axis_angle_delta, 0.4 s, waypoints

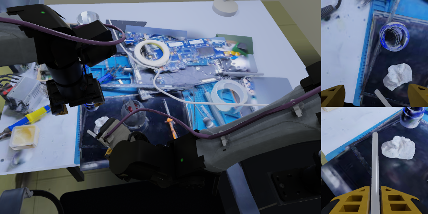R 147 19 42, 58 54 -61, 71 -70 6, 7. L 253 91 86, 11 3 -99, 19 -98 0, 61. Camera -77 -12 572, 52 -16 -84, -17 -98 9

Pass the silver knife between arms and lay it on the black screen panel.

right position: -0.9 -1.9 1.6; rotation: 0.13 0.06 0.99 22.6; gripper: 0.2
left position: 2.1 -1.5 0.4; rotation: 0.09 -0.63 -0.77 13.7; gripper: 6.2
